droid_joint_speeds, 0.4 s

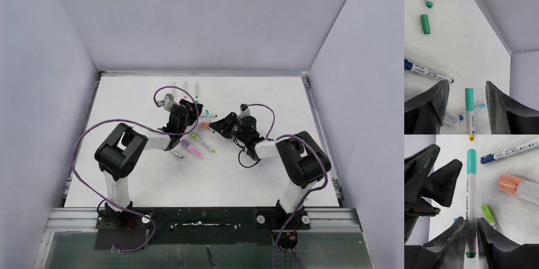R joints 25 102 38 46 -15 58, 376 -46 95, 71 64 -29, 9 -50 -86, 11. L joints -34 111 54 38 -18 -69, 451 32 109, 92 -25 -29, 13 -50 86, 46. Camera -164 13 954, 50 -1 -87, 0 -100 1

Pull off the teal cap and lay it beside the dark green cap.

[0.00, 0.00, 0.00, 0.00, 0.00, 0.00, 1.00, -0.11, 0.11, 0.14, -0.10, -0.13, -0.09, 0.49]
